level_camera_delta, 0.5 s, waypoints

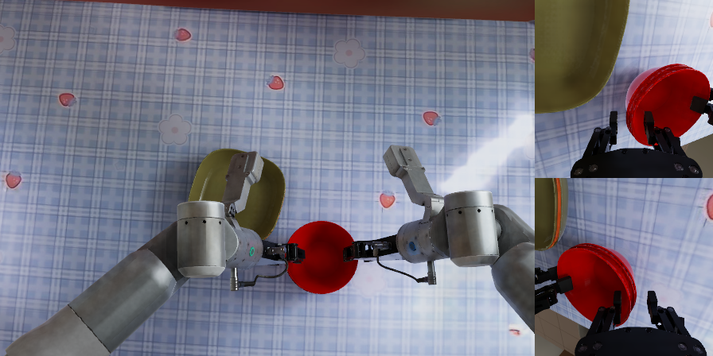R 142 1115 132, -42 91 -2, 91 42 4, 30. L 26 1116 127, 42 91 1, 91 -42 3, 30. Camera 1178, 0 98 22, 100 0 0

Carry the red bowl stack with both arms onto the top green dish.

R492518500500499499470 L508518500500500500470
